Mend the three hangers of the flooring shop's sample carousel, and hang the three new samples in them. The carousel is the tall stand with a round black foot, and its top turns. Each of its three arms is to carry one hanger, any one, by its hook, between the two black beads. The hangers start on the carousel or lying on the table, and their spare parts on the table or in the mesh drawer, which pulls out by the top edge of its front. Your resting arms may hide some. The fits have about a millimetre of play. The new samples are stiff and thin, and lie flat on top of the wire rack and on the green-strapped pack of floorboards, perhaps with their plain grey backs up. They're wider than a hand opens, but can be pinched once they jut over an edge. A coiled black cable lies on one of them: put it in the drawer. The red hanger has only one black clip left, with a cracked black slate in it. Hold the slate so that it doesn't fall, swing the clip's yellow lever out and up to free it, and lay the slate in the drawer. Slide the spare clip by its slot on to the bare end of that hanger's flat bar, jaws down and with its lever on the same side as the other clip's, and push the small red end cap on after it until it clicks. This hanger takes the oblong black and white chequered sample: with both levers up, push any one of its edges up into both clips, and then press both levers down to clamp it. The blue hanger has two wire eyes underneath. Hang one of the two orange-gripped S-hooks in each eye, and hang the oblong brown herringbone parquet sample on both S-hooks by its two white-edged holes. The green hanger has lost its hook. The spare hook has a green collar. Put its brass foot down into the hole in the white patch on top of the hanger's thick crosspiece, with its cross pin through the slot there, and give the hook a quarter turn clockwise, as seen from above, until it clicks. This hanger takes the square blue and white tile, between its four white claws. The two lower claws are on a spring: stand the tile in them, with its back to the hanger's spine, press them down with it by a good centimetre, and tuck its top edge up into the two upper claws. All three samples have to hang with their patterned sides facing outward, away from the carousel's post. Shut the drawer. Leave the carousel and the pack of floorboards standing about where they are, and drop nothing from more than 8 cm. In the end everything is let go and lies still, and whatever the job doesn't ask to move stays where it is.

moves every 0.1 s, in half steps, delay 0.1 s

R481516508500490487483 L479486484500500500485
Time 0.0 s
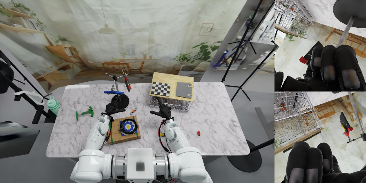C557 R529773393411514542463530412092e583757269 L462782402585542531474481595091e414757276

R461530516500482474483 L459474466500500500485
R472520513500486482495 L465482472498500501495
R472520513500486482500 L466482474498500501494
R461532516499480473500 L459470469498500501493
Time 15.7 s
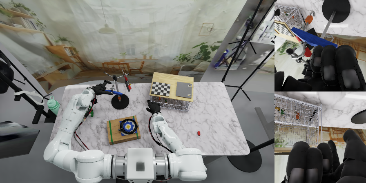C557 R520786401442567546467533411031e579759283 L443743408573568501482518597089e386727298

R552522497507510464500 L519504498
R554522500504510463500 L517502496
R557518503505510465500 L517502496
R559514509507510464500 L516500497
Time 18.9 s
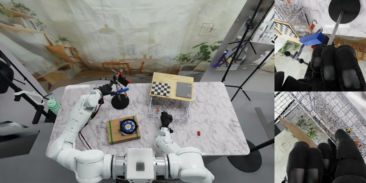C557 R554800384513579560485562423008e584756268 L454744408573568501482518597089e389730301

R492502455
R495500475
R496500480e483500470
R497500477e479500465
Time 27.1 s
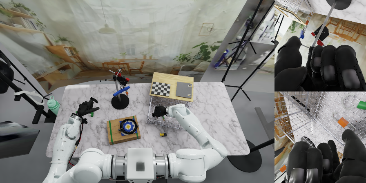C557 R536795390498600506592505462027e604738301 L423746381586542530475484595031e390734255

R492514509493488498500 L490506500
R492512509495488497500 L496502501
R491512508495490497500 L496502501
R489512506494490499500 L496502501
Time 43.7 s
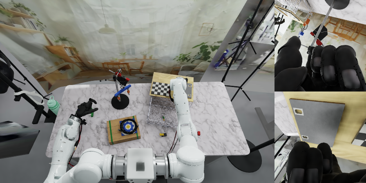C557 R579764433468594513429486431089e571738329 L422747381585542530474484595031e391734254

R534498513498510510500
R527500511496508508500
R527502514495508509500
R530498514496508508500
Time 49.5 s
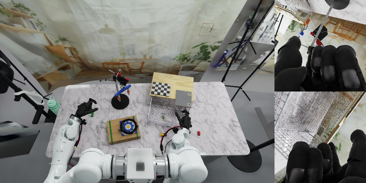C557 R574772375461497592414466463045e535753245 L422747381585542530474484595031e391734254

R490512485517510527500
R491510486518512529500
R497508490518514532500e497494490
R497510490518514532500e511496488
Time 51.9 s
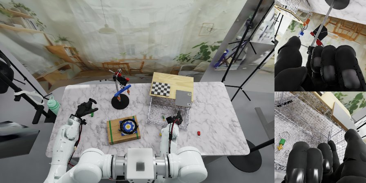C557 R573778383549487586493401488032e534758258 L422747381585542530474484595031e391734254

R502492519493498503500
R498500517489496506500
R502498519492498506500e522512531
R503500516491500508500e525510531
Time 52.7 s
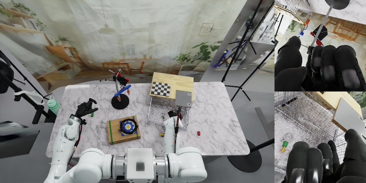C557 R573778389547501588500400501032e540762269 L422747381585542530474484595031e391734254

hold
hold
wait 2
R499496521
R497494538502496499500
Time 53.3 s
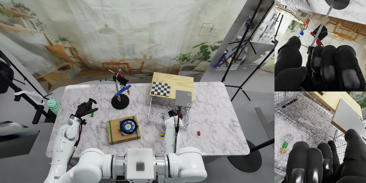C557 R574778390547501588501400501032e540762272 L422747381585542530474484595031e391734254

R498492532
R507496525
R512500524
R513500523
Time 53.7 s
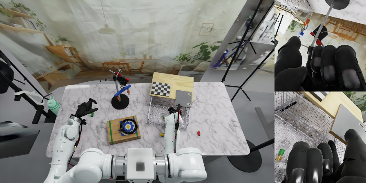C557 R574777396545500589500400500032e541762277 L422747381585542530474484595031e391734254

R506500513
R506498511
R507500512
R509500514
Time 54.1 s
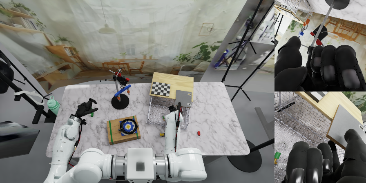C557 R575777399545500589500400500032e542762280 L422747381585542530474484595031e391734254

R509500514
R509500514
R505500509
R503500503500500500470
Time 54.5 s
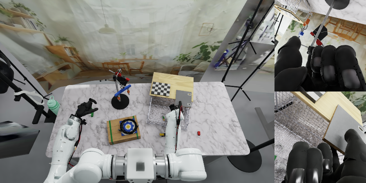C557 R577777401545500589500400500032e543762282 L422747381585542530474484595031e391734254

R501498502500500500470
hold
hold
hold
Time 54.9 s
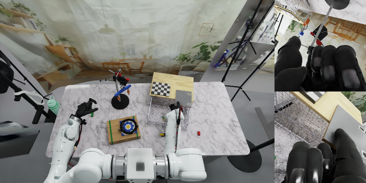C557 R577777401545500589500400500005e543762282 L422747381585542530474484595031e391734254

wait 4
R494474487501498502498 L515502503488500489500
R489448473504496505498 L531506506478498476500
R490458482505496503498 L528504503486500486500
R479474486510488510498 L528506503486500486500
R463480483517478517498 L535506505478500476500
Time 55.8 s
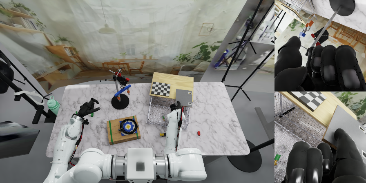C557 R573769398540498592505400496005e542762279 L426748383590534527471500596031e390735256

R461480480521476519498 L542508504473502473500
R462486482521478519498 L542506507474502475500
R463488483519478520498 L542506507476502473500
R463488483518478522498e533500455 L543506506476504473500
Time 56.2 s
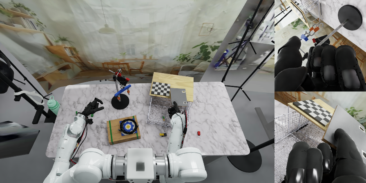C557 R564765395524488596522404483005e544762270 L434750384596520521474524593031e390736259

R465488485519478523498e538500458 L541506506476506473500
R462488485519478523498 L538506508476506473500
R462490485517480525498 L538508508476508473500
R462492485516482526498 L539508507476508473500
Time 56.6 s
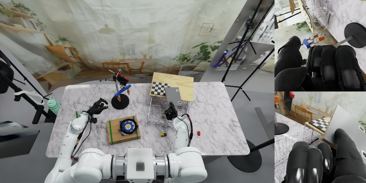C557 R556761393511477597543413474005e549762263 L442751385599504514485545588031e391739264

R460492486514482527498e534496472 L538508508476508473500
R460492486516482529498e541496474 L539506510476510473500
R457494486514482527498 L537506511476512473500
R456494487514482530498 L539506510477512472500
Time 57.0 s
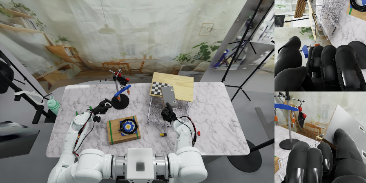C557 R547758390505467594563428472005e554761259 L450753386599487508502562578031e394742271

R457490488514484533498e528496487 L538508508477512472500
R457492488511484532498e535496489 L538510508477512472500
R455496485511482530498 L539508510479514474500
R453492487512484531498 L539508510479514474500
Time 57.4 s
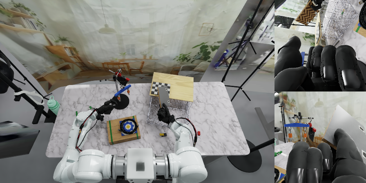C557 R539755388502458591581448474005e558761258 L457755387595468503522572566031e398746278

R456492490512486534498e523500502 L539506510479514474500
R456488490511486535498e529500507 L539508510477514472500
R453492487511484532498 L542508510477516472500
R451490488511484535498 L542508510479516474500
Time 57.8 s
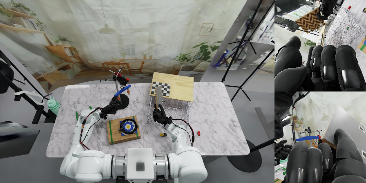C557 R530752385505450587593471479005e561761259 L465757389587450500543575550031e403750286

R453490489509486536498e510504518 L542508510479516474500
R454488491509488536498e519504520 L543508509479516474500
R449490488509486534498 L544510510479518474500
R449490488509486534498 L546508512480518472500
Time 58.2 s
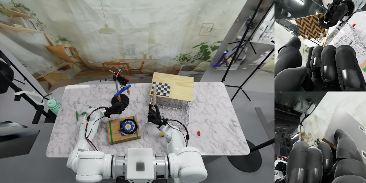C557 R522749383511446583599498486005e562762263 L473759390576435499562571532031e410752295

R450488489508486535498e496506529 L549510512480516472500
R451486491507488538498e502504534 L549510509479518474500
R446486487508486535498 L549510509479518474500
R443488487508486535498 L549508512479518474500
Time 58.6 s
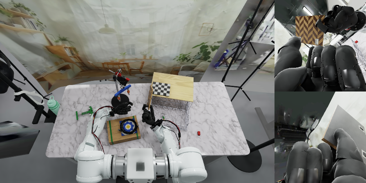C557 R513746381518444581597525495005e559763269 L482760392561421501578561513031e418753304

R450486489506490533498 L532506508487512484500
R457488491506492529498e493502536 L512502506496504495500
R465490492503492523498e506502536
R472496494503492510498
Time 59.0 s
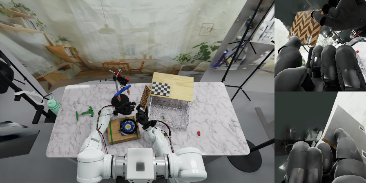C557 R505744379525445580590545502005e555763274 L486761393556417503583556506031e423752309

R481496495502496509498
R481494495502498512498
R478492495503496513498e505500525
R481494495502496512498e513500528
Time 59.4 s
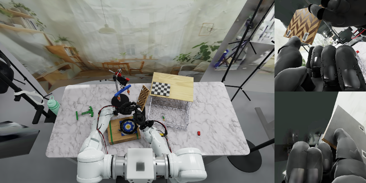C557 R502743378529446579585552504005e554763278 L486761393556417503583556506031e423752309

R479496494502494509498
R479496494502496509498
R483494495502498509498
R490496498502498506498e501498514
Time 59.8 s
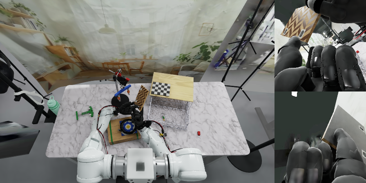C557 R499742378530447579582556507005e555763281 L486761393556417503583556505031e423752309

R494498499e509500511
R496500498
hold
hold
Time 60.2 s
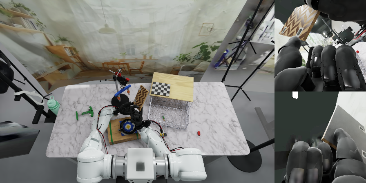C557 R498742377530446579582557508005e555763283 L486761393556417503583556505031e423752309

hold
L510482490
L518466478499500498500
L516462479
L516466487
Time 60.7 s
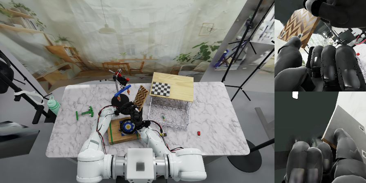C557 R498742377530447579582557508005e555763283 L490756390555417503583555505031e423754305

L517466496
L517468499
L508480501500498497470
L501492502500498497470
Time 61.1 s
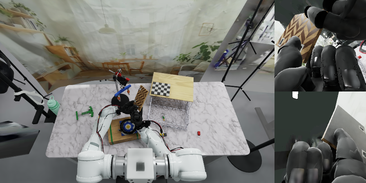C557 R498742377530447579582557508005e555763283 L493750389555416503584555505006e423755303

hold
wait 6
R501500502500500500524
R500500500500500500524
R500500500500500500514
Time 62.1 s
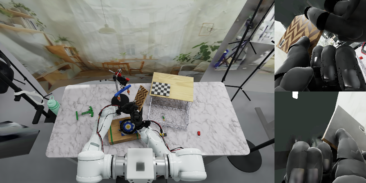C557 R498742377530447579582557508022e555763283 L493750390554416503584554506006e423755303

hold
hold
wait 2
R491516476
R482532453
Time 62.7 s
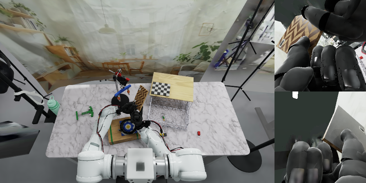C557 R498742376530446578582557508023e555763282 L493750390554416503584554506006e423755303

R483530463
R481526467501502492500
R479526458507508484500
R480524470511510476500 L498512507507492512497
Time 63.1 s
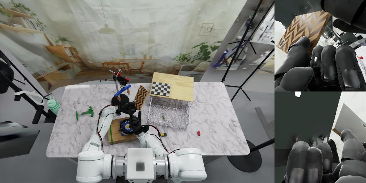C557 R494748367529442576585552507023e555763280 L493750389554416503584554506006e423756302

R488512492514514470500 L496522514513484526497
R493500503516516469500 L491524518514480530497
R493498508515516467500 L491520518516480529497
R495496507518514468500 L490520516514480527497
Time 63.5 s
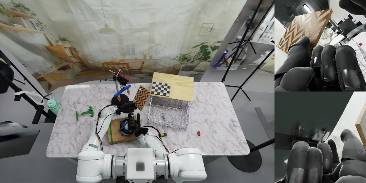C557 R491749366522429567595531502023e558763280 L492755393569428504570568521006e421756299

R497496505518514468500 L489520514514478527497
R495496507518516468500 L487522513516478529497
R495496507519516469500 L486522509517480527497
R493496508522516470500 L483520504516480526497
